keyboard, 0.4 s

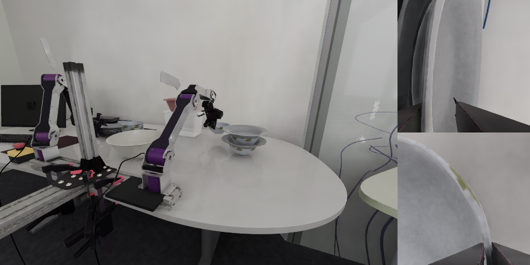R 97 246 1004, 26 88 39, -49 47 -73, 6. L -674 273 1140, 10 38 92, 5 -93 37, 17. Camera 348, 0 27 96, 100 0 0

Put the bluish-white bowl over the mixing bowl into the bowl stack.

R> a16 r26 s27 i4 q9 l2 x6 L> a1 r10 s41 k1 e1
